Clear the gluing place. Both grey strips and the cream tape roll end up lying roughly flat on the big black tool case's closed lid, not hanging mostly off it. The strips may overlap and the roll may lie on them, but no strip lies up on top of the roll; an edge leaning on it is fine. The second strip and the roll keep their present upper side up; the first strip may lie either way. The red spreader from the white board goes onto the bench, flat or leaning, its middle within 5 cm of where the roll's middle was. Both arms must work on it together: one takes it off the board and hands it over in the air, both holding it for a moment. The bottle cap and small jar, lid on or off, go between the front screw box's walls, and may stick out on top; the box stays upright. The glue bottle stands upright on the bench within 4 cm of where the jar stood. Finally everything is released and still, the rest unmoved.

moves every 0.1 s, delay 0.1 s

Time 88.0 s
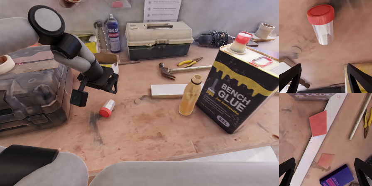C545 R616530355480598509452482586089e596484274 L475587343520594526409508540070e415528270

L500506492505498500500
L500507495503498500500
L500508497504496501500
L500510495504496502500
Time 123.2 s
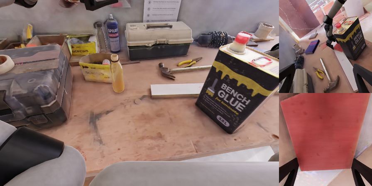C545 R617605356502600503443499582078e608515279 L491515357598517493485549414089e423515274

R501499500500500500460
R501499500500500500460
R500491499
R500482499
R500475501
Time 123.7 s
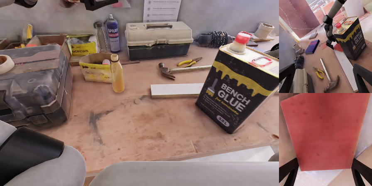C545 R617604356502600503443499582078e608515278 L491515357598517493485549414089e423515274

R500473502
R501484499
R502493499
R501498498
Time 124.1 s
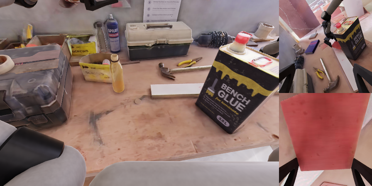C545 R617596357502600504443498582078e607511277 L491515357598517493485549414089e423515274

R501499498
R501499498
R501499498
R501499498
hold
